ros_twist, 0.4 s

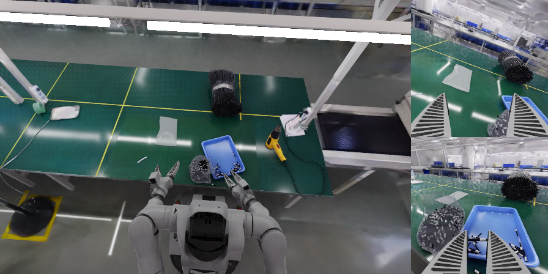R 374 -110 128, 80 49 -35, 52 -85 0, 37. L 359 253 230, 93 -1 -36, 11 -94 33, 119. Camera -175 7 1374, 55 3 -84, 8 -100 1

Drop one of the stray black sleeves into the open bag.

right_twist: {linear: {x: 0.026, y: 0.126, z: 0.172}, angular: {x: -0.06, y: 0.14, z: 0.00}}
right_gripper: {position: 0.026}
left_twist: {linear: {x: 0.000, y: 0.000, z: 0.000}, angular: {x: 0.00, y: 0.00, z: 0.00}}
left_gripper: {position: 0.119}
